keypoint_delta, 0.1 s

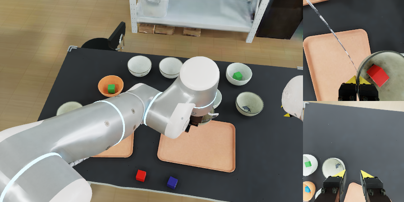R 486 762 501, -3 97 25, 13 26 -96, 25. L 168 827 487, 9 97 22, 36 -24 90, 7. Camera 940, 0 82 58, 100 0 0

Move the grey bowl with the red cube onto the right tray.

R500500500501501496499498505 L512521487497501493501498505
